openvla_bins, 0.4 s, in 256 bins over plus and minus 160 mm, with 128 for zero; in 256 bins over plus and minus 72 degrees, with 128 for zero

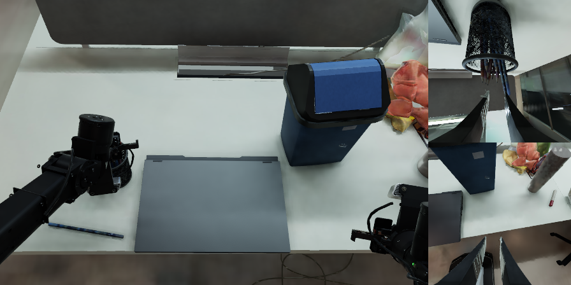R 330 162 699, 11 -11 99, 98 16 -9, 24. L -261 -4 849, -19 -25 95, -98 12 -16, 28. Camera 856, 3 -57 -82

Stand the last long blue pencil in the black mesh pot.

128 128 128 128 128 128 71 122 142 94 122 129 121 82
